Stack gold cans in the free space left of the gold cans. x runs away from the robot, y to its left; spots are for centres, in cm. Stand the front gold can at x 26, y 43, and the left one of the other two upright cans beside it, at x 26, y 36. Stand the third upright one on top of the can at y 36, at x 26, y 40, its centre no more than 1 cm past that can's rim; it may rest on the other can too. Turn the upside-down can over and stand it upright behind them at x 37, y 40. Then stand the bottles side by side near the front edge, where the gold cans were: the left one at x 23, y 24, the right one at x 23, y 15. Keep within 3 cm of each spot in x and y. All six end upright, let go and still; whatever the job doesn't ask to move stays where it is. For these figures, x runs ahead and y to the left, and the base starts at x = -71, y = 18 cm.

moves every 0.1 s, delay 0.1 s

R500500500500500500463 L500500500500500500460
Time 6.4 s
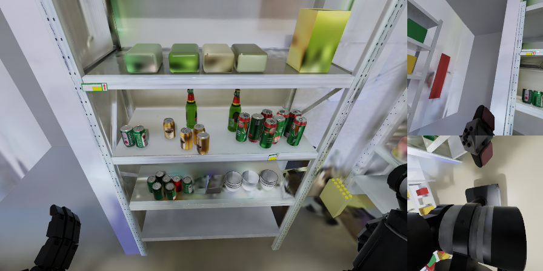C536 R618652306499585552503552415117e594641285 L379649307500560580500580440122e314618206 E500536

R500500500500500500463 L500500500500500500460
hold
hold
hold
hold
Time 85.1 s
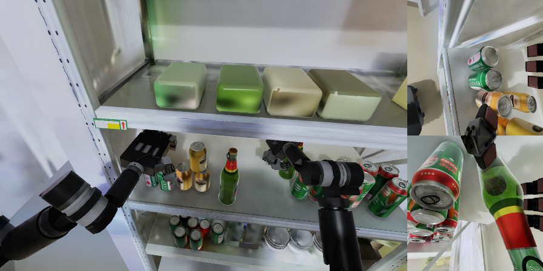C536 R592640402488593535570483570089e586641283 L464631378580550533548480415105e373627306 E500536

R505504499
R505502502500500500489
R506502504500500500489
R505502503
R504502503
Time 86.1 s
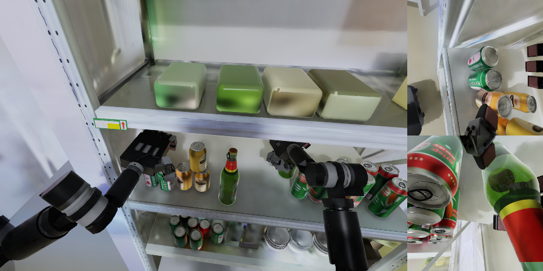C536 R596642403488593535570483570044e590642283 L464631378580550533548480415105e373627306 E500536

hold
hold
hold
R500489500
R500478500
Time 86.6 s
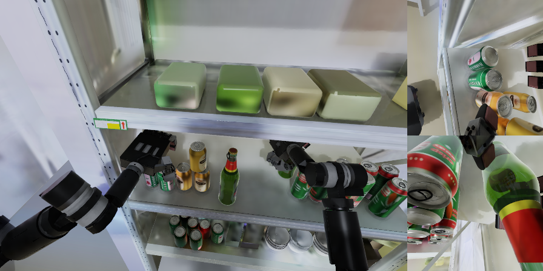C536 R596642403488593535570483570045e590641283 L464631378580550533548480415105e373627306 E500536

R500484501
R500496501
hold
hold
R498500498500499500500e500500499
R493501493498496500500e501502498
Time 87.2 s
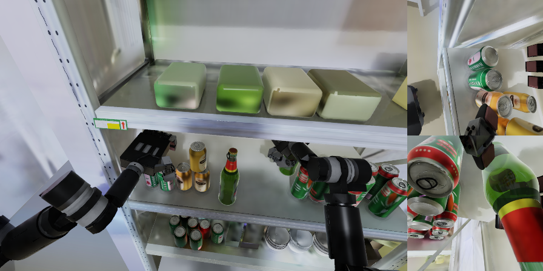C536 R596637403488593535569483570045e590640285 L464631378580550533548480415105e373627306 E500536

R486502487495491500500e502503496
R480501482495486499500e503504494
R474501477495482498500e504506492
R470499473495479497500e504506491
R467494471497475496500e504506491
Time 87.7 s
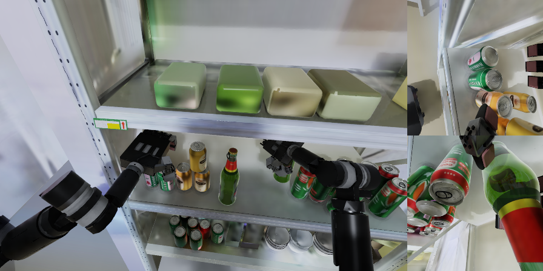C536 R585638393483596522548488587045e591642282 L464631378580550533548480415105e373627306 E500536

R464491470500473495500e504507490
R466488469503474495500e504507490
R469487470504476495500e504506491
R474488473504479495500e503504494
R480490479504484496500e503503495
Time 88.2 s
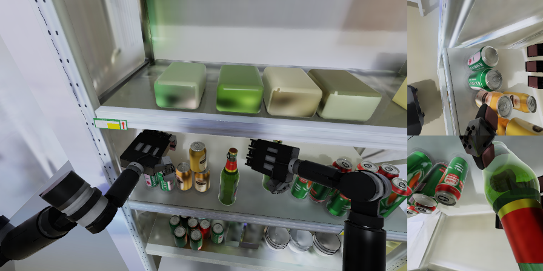C536 R567632377485597517499483598045e593645278 L464631378580550533548480415105e373627306 E500536

R489494488503491498500e502502497
R496498495501497499500e500501498
hold
hold
hold
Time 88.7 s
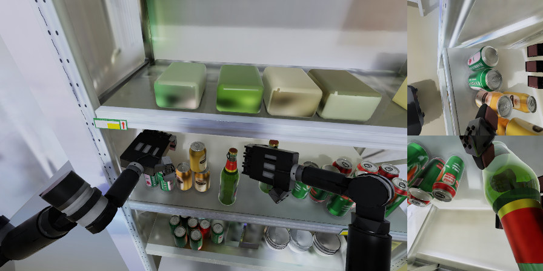C536 R562630372486597518487480597045e593646276 L464631378580550533548480415105e373627306 E500536

hold
R501503500498498501500e499499501
R502512499494492502500e493496503
R501520495492485505500e487493504
R496520490492480510500e485492504
R491515487494478513500e485491506
R489506488498481513500e487492505
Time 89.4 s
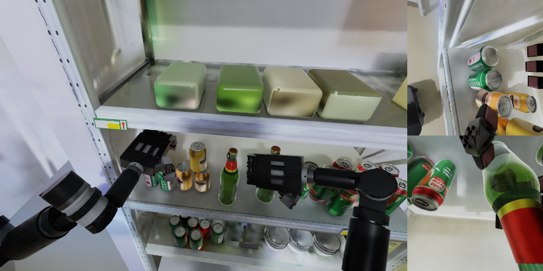C536 R561638369473596502463487592045e589644278 L464631378580550533548480415105e373627306 E500536

R491501491500489510500e492495502
R497500496500496504500e497498500
hold
hold
hold
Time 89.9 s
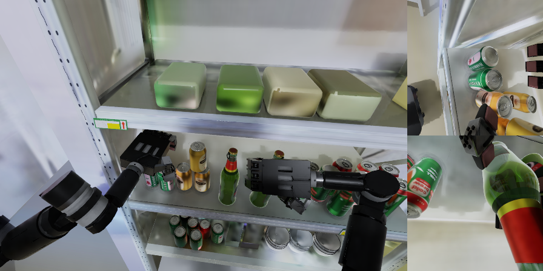C536 R559638366463593497451483585045e585641279 L464631378580550533548480415105e373627306 E500536

hold
R500505500
R500510500
R500508500
R500505500
R500504500
R500503499500501501540e506504496
